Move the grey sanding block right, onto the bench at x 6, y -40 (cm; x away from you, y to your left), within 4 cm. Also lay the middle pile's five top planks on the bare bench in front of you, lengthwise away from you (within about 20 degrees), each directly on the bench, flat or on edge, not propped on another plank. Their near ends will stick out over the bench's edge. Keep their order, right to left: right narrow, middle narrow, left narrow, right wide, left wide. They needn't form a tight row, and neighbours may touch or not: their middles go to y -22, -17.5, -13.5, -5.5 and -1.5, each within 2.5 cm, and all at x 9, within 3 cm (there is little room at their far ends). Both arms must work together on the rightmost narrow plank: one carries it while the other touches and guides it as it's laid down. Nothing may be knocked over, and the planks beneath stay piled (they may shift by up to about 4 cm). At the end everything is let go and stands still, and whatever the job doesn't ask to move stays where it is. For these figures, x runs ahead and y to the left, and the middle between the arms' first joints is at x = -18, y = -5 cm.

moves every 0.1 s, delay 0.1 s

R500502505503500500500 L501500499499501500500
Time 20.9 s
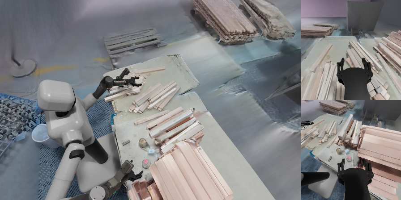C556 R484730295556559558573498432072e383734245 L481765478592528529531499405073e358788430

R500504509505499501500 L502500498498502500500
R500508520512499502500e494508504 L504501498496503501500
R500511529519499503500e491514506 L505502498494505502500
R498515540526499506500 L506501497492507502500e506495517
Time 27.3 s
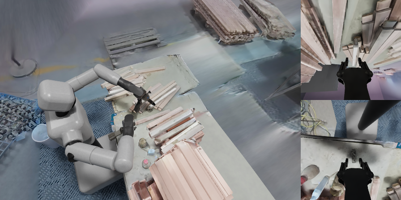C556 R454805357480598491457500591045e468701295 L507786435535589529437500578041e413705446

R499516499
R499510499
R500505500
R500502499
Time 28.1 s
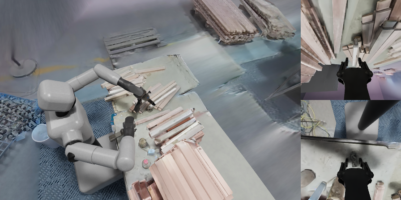C556 R453811357479597491458500591039e470704297 L507786435535589528437500578041e413705446

R500502500500500500468 L491517505501499500500
R500502500500500500482 L491519507
R500501500500500500482 L493518505
R500501499500500500482 L496514505500499501500
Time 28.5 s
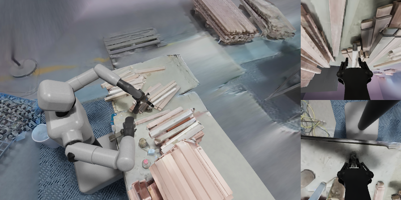C556 R453811357479597491458500591019e470704297 L505792435536589529437500577041e413707448

R501496498 L498513504
R501490497 L500512504
R503482491 L501512502
R505477486 L501511501501499500500
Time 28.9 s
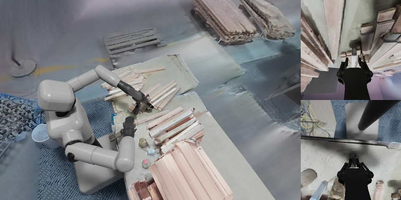C556 R454809356479597491458500591019e469703294 L504797435535589528436500577041e413709448

R510481475 L503509500501497500500
R512488467500499499490 L506507498501495500500
R515496459e482511456 L505508500500496500500
R515500455500499500490e478517453 L503511503
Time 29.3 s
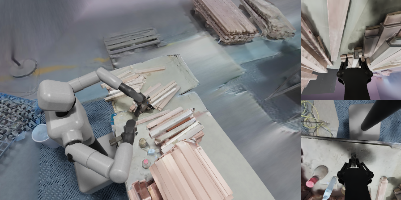C556 R458802344480597490457500590019e463701282 L505801434534589530433500574041e415712445

R515502455 L501507504
R515502455500499501490 L500503503
R514503462 L501500503
R512504468e479515475 L500500503
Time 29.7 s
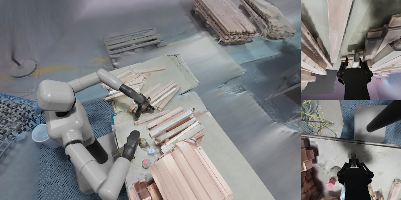C556 R464803326479597489455500589019e454707266 L506803434533589530432501574041e415714444

R508509478e486514483 L500500503
R506514485 L500500503
R503515490 L500500502
R502515492
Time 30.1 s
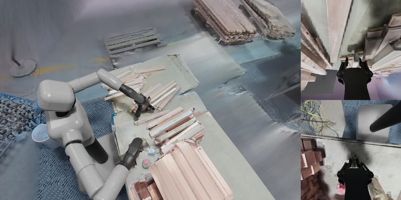C556 R467807317480597490455500589019e449712260 L506803435533589530432500574041e415714444

R501511495
R500508498
R500504500
hold
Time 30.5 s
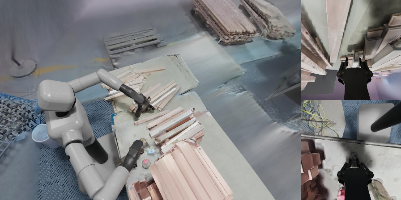C556 R468811316479597490455500590019e449713260 L506803435533589530432500574041e415714444

hold
hold
R500500500500499499531 L500499500500500500460
R500500500500499499531 L500499500500500500460
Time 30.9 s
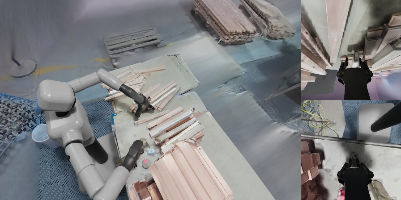C556 R468811315480597490455500589021e449713260 L506803435533589530432500574034e415714444

R500500500501500500525 L500500500500500500473
R500500500501500500507 L500500500500500500483
R500494501 L500500500500500500483
R500489504 L500500500500500500483
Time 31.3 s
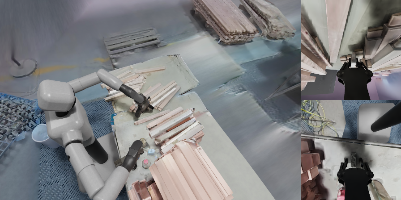C556 R468811316480597490455500589048e449713260 L506803435533589530432500574018e415714444

R500479512 L499493499
R500471518 L498487498
R501468533501501498500 L495476494500501500490
R501468544501502497500 L490469491500502499490
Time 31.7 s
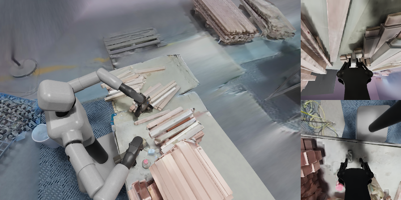C556 R467802321479597490456500590048e451710262 L505800434533589531432499574018e415712445

R500467552501501496500 L482471483500504499490
R500467555501501496500 L473478477500506499490
R500467557502501496500 L461487468499510500490
R501467556502501495500 L453493464500513500490
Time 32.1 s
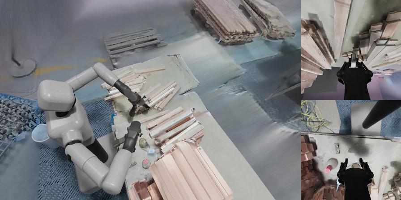C556 R466789343482598492460500592048e459700276 L495791427535589528437500578018e411704450

R504469556502501496500 L448495461500514500490
R506471556501501496500e508471550 L446495459500514500490
R513477556501502496500e505474553 L449495461500514499490e489477502
R518481556501502497500 L452496463500513499490e492476497
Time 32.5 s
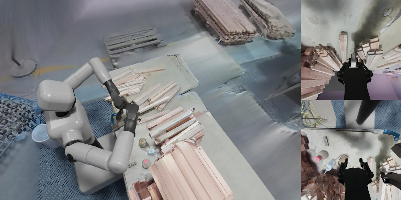C556 R467777366487599494462500592048e465691295 L474790412540589521453500588018e405697456

R525488556501503498500 L461496473501510500490
R529493556 L467498476500509500490
R532497554501502499500 L478498482500506500490
R534499554501503499500e495509559 L485498487500504500490e499486492
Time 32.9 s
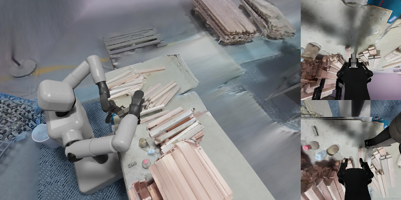C556 R477773388489599495465500594048e466688317 L459789401542589516465500594018e403691455

R530500547e490507557 L494497493e499485491
R529501540500502498500 L499498498
R522507528
R516512519
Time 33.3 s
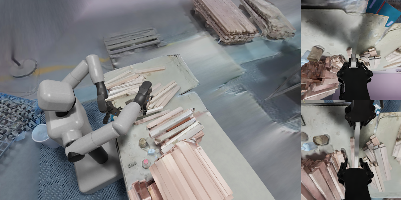C556 R488773407489599497467499594048e463692339 L456789399543589515467500595018e403687452

R510518509
R506521505 Le498492495
R503525501 Le498491495
R501527500 L501498501
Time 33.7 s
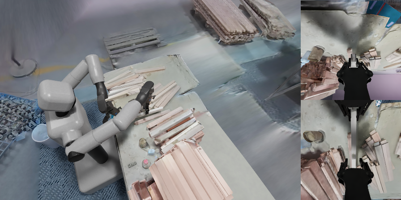C556 R492780411490599497468500595048e462698346 L456789399543589515467500595018e403686452

R501523499
R500518499
R501509499
R500503499
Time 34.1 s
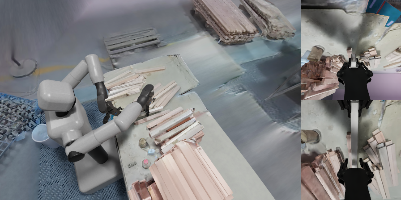C556 R492788411490599497468500595048e462702347 L456789399543589515468500595018e403686451

hold
hold
hold
R500500500500500499460
R500500500500500500460
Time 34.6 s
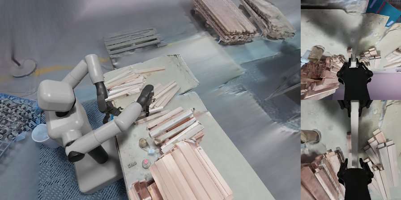C556 R492789411490599497468500595042e462702347 L456789399543589515468500595018e403685451

R501499499500500500464
R502500499500500500483
R501500499500500500483
R501500499500500500483
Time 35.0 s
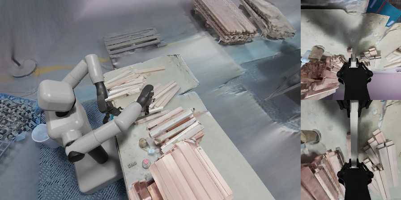C556 R491789411490599497467500595018e462702347 L456789399543589515468500595018e403685451

L499501501500500500528
L499500501500500500528
L497494500500500500522
L497488499499500500505
L493479502498502500500
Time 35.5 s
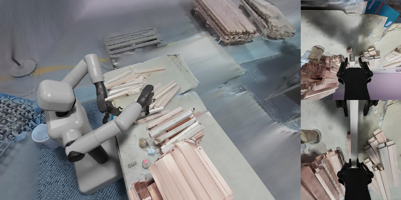C556 R492789411490599497467500595018e463702347 L455788399543589515467499595044e401684452

L490473507498503500500e474480513
R494500497 L488476518495505500500e461485527
R489500492 L489482528493508500500
R479500483500498499490 L489493537491509502500
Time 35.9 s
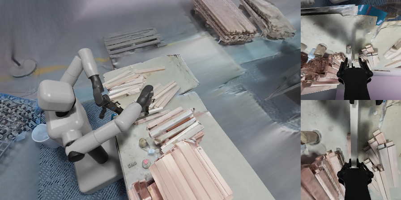C556 R490789410489599497468500595018e463700345 L451779404542590507474504597044e390680460

R471500475500497499490 L490498538490509502500
R458500466499495500490 L495504528491508502460
R451500460499494500490 L501506515492508502460
R446501457500494501490e505485454 L509511497492509502469
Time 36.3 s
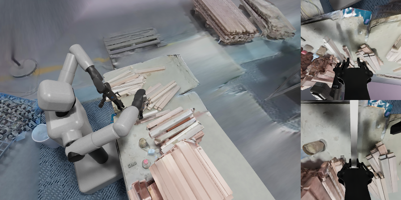C556 R477790399491600496464500593018e465691333 L448778415539591490489515598021e373685474

R445501456500494501490e505492455 L515515484493508502489e517518502
R450501459500494501490 L522521469493511502500
R459501461500495500490 L528524458491513502500
R478505457500497500490 L529526455491513502500
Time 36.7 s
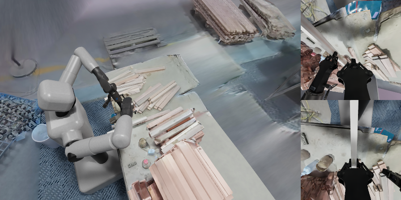C556 R457790382491599495457500590018e465687316 L456785407535590475503526597000e380691474

R491509453e502509455 L530527455492513502500
R503510456e502516453 L526523458494511502500
R507511460 L523518462495508502500
R507511472 L520513464496504501500e528522480
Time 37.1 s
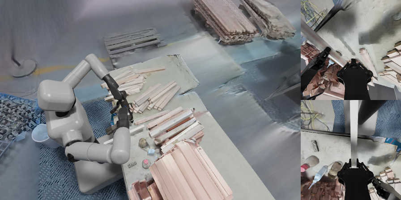C556 R455794364491599495455500589018e465689300 L467794390527588461519535592000e397700465

R504511483 L519512465498502500500e525521479
R502512492e503516489 L517510465
R500513495e504518492 L516508466
R498512499 L512506474
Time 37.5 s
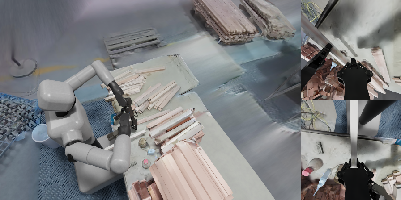C556 R457798357491599495455500589018e465693292 L474799377525587459521537591000e407706457

R500512500 L508504481
R500510500 L505505490
R500509500 L502506495e502513500
R499508501e503511500 L500508498e500514503
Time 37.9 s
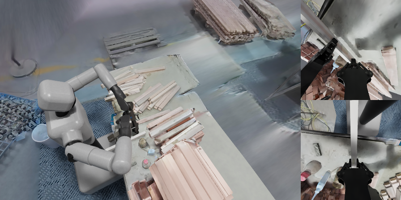C556 R457803357491599495456500590018e467697292 L477801371525588459521536591000e411709451

R499508502e503512499 L500507498
R499508502 L501507498
R500508502 L501507498
R499508502 L500508498
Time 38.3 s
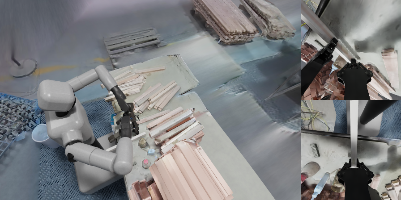C556 R457806357491599495455500590018e468701292 L477804371525587459521537591000e411713452

R499508501 L500508497
R499508501 L500508497e500513501
R499508501 L500508497e500514501
R499505502e501508499 L499505498
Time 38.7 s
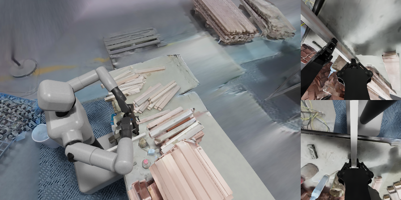C556 R457809357491599495456500590018e468702293 L477807371525588459522536591000e411715452

R499501502e501507498 L500501498
R500499502 L501499498
R500499502 L500499498
R500500502 L500499498
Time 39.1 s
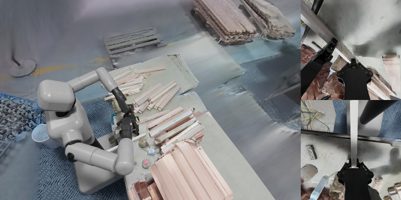C556 R457810357491599495456500590018e468704293 L477808371525587459521537591000e411717452

L500499498
L500499498
L500499498
L500499498
L498496502
L496492507
R499500500500499500523 L493485517500499500500
R500500499500499500523 L492480527502498500500
R500500499500500500519 L497475541505492498540
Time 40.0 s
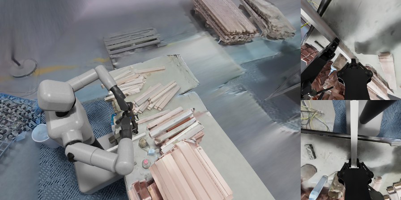C556 R457810358491599496455500589028e468704293 L475804375525587458520538590000e408714456

L503471549507487497540
R500494499 L509470555509482496540
R500487499 L514470558511478495540e480483516
R502473501 L517473559511478495530e484487512
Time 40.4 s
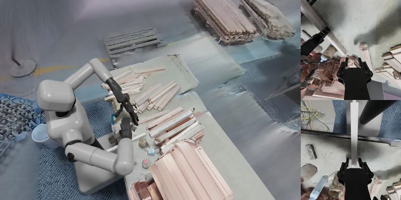C556 R457809357490599495455500589040e468703292 L477793395537589474501528596049e400706464

R503462502 L519475557510479496516
R510452506500501499532 L522481557510480496500
R515448508500502500532 L526486558509481496500
R520455511501503499521 L528495559508482498500
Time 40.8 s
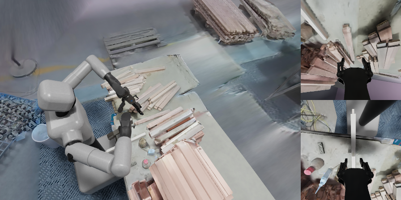C556 R458793358489599494456500590059e465696289 L486784417547588499474515595072e397702467

R520463511501503499505 L531499558508483499500
R515474508e493478507 L533504556508484499500
R511482506500502500500e492477508 L534508556507484499500e518516487
R507491501 L532509552507486500500e519519485
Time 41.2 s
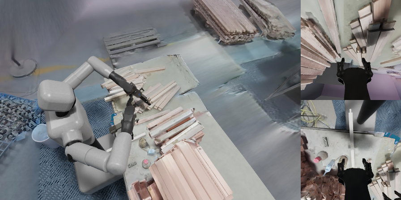C556 R464779361488599495459499591072e463689290 L500784440547586519452507587072e401703463

R504497500 L528509546505487500500
Re495487505 L523507536504490500500
Re494485506 L519506532504491500500
R502500498 L513505523504494500500
